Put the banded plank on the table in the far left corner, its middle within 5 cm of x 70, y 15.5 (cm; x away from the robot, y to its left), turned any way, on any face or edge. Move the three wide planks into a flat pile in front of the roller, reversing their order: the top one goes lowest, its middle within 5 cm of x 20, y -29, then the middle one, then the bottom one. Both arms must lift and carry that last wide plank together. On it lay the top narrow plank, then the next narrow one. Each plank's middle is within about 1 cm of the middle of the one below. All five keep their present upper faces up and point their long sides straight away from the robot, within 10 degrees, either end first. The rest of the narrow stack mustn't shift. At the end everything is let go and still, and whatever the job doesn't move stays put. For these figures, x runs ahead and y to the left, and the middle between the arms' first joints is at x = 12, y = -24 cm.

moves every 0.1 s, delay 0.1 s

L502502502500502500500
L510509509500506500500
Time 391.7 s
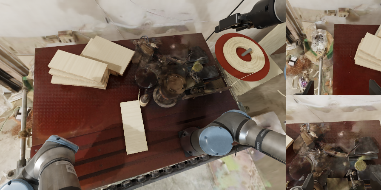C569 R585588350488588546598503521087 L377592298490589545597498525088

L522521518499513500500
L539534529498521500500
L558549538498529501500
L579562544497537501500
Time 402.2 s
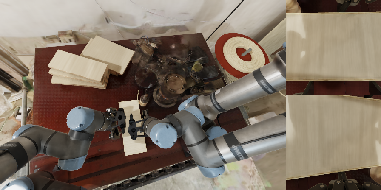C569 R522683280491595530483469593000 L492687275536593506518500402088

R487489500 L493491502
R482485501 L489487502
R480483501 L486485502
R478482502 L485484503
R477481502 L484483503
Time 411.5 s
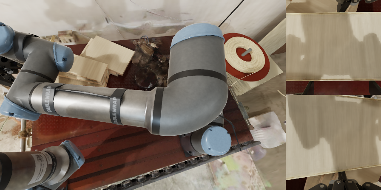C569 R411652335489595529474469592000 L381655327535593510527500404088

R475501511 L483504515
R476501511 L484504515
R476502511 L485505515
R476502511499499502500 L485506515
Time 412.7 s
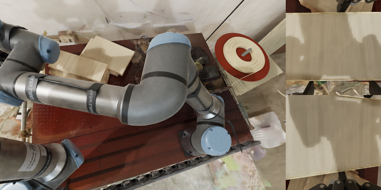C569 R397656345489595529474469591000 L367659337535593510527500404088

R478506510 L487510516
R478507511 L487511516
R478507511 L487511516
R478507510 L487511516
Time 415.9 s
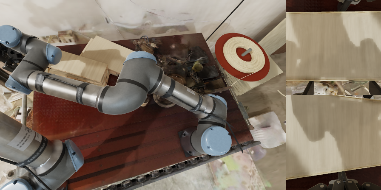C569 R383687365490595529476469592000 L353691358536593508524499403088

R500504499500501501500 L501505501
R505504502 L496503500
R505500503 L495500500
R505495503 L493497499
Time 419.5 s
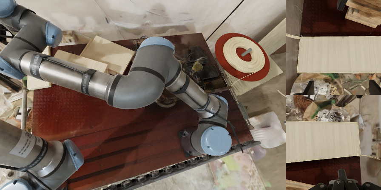C569 R384656366474593525482470594000 L351660358537593508524499403088

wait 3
R503500501
R511499505499502500500
R526499511498504500500
R544498518496507499500
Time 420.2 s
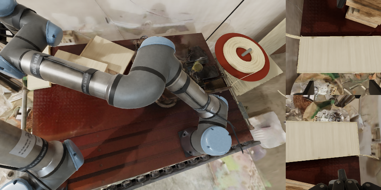C569 R385656366474593525483470594000 L351660358536593509524499403088

R563497524495510499500
R583497527493513498500
R602497528492516498500
R619499525490518498500
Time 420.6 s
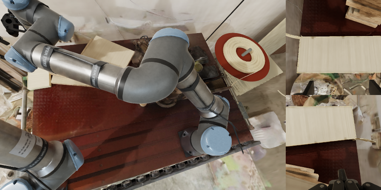C569 R398655372476594523490474596000 L351660358537593508524499403088

R634502520489520498500
R607503513492515498500
R615505507491516498500
R622508500491517498500
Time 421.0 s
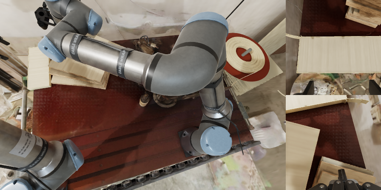C569 R427655378481596518504482598000 L351660358537593508524499403088

R636512493490519498500
R610511492492515498500
R614513485492515498500
R615516479492515499500
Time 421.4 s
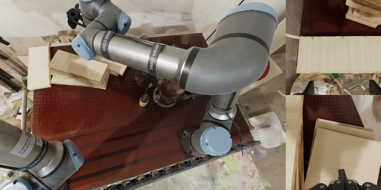C569 R456656377485598514517489598000 L351660358537593508524499403088

R619519473491516499500
R618520468491516499500
R607520467492515499500
R589518469493512499500
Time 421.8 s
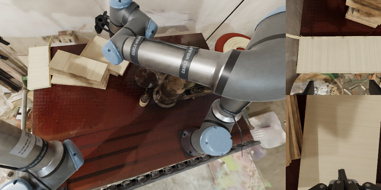C569 R483660372487599509529496595000 L351660358537593508524499403088

R566514476495509499500
R542510483497506499500
R524507490498504500500
R512504494
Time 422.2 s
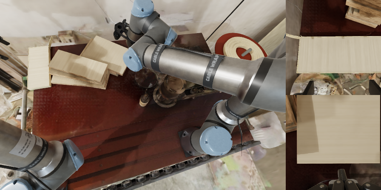C569 R501663366489599505537500593000 L351660358537593508524499403088

R506503497
R503502499
R502501499
R501501500
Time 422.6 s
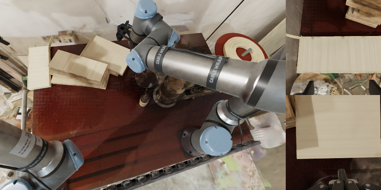C569 R503664365488599505539500592000 L351660358537593508524499403088

hold
L507501506500502502500
L527502521500508504500
L558505542499516507500
L595509564499525510500
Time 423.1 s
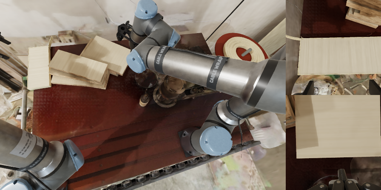C569 R504664365488599504539500592000 L354660360535593508522500402088

L585508556499522509500
L613510565499527511500
L588508547500521508500
L616510554500526510500
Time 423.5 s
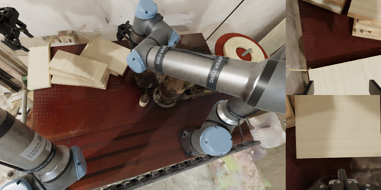C569 R504664365488599504539500592000 L375662375529596501502500400088

L640511554501530512500
L617509543501524510500
L630509540502526510500
L624508531503524509500
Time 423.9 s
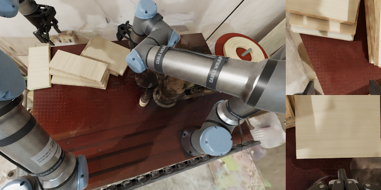C569 R503664365488599504539500592000 L404664387520598496480500402088

L607507524503520508500
L577505515502514506500
L548504508501508504500
L525503504500504502500
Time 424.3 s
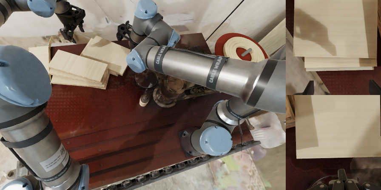C569 R503664365488599504539500592000 L429665394513599495464500407088

L512502502
L505502501
L502502500
hold
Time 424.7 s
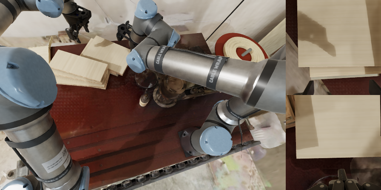C569 R503664365488599504539500592000 L434666395511599495462500408088

hold
hold
hold
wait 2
R500506499 L499505499500500500479
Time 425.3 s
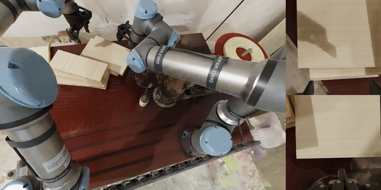C569 R503664365488599504539500592000 L434666395511599495462499408088

R499512499 L499511499500500500479
R499518500 L498517499500500500479
R499522500 L499522499
R499524500 L498524499500500500493
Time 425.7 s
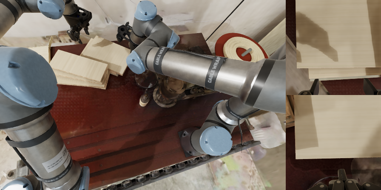C569 R503666365488599504539500592000 L434668394511599495462499408070

R499524500 L499525499
R499525500 L499525498
R499523500 L499524498
R499523500 L499524498
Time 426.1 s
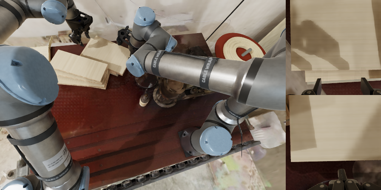C569 R503672365488599504539500592000 L433674394511599495462499408067

R499523500 L500524499
R499521500 L500522499
R499520500 L501520499
R497514501 L503514498
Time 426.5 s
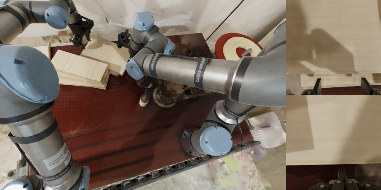C569 R503677365488599504539500592000 L433679394511599495462499408067

R495509502 L505509498
R492504503 L509506496
R490499504501499501500 L512504495500501499500
R491496504 L511501496
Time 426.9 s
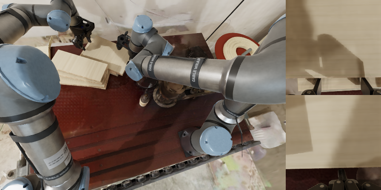C569 R502680365489599504539500592000 L434682394511599495462499408067

R494494503 L508498497
R496489505 L509492500
R497484508 L510487503
R499480510 L511482506
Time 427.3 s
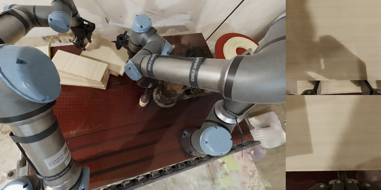C569 R502680366489599504538500592000 L435682393511599495462500408067

R500476513 L512479508
R500475514 L512478509
R500474514 L512478509
R500477513 L512481508
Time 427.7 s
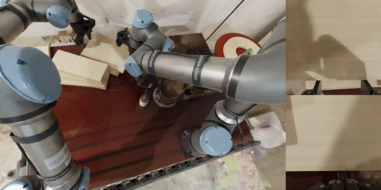C569 R502675368489599504538500592000 L435677396511599495462500408067

R499482510 L511486506
R498487507 L510491503
R497490505 L509496501
R496493503 L508498499
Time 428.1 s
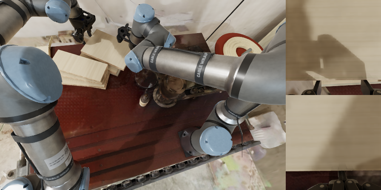C569 R503672370489599504538500592000 L436673398511599495462500408067

R496494503 L508500499
R496495503 L508500498
R496495503 L508500498
R496495502 L508500498
R495495502 L508500498
R495495502 L508500498
R495495502 L508500498
R495495502 L507500498
R495495502 L507500498
R495495502 L507500498
R498491503 L510495500
R500486503501501501500 L513490503499502499500
R502482504501502501500 L515486505499503499500
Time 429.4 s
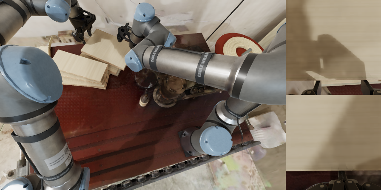C569 R503671370489599504538500592000 L437673398511599495462500408067

R503479502501503501500 L517483504499504499500
R503477500501504501500 L518481503500505499500
R503476498501504501500 L518481502500505499500
R503476494501504502500 L518481499500505499500
